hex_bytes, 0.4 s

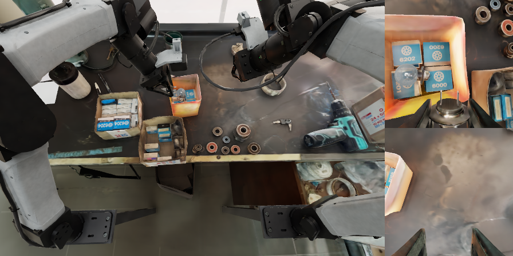R 142 358 337, -20 87 45, 92 0 40, 41. L -62 420 318, 50 85 -14, 5 -20 -98, 33. Camera 548, 2 91 41, 100 -2 0

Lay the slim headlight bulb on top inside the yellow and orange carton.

7E88038147FF7F57F794094E7EE8D87C27E184DB51
